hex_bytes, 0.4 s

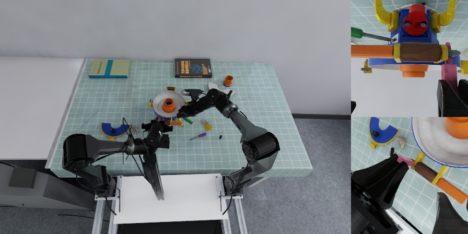R 41 758 475, -60 79 10, 75 51 43, 24. L -66 791 466, 9 51 86, -100 0 10, 14. Camera 968, 1 85 52, 100 -2 0

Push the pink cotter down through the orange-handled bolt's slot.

800800800800800800C0281C7FF81080A7F87FAE90
